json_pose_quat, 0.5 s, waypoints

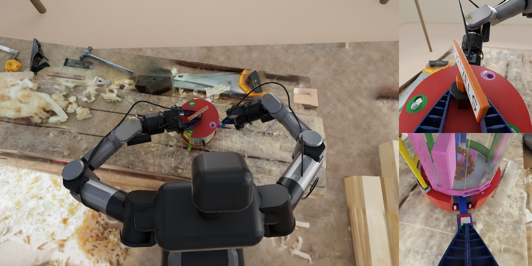R 427 -117 42, -3 73 -68, 99 12 8, 0. L 394 19 216, 24 -94 -24, -97 -25 0, 37. Camera -14 33 1271, 30 -2 -95, -5 -100 1
{"right": {"position": [0.427, -0.117, 0.042], "rotation": [0.274, -0.593, -0.698, -0.293], "gripper": 0.000}, "left": {"position": [0.394, 0.019, 0.216], "rotation": [0.377, 0.621, -0.484, 0.488], "gripper": 0.037}}

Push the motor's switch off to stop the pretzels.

{"right": {"position": [0.425, -0.116, 0.042], "rotation": [0.280, -0.590, -0.698, -0.293]}, "left": {"rotation": [0.377, 0.620, -0.484, 0.488], "gripper": 0.027}}
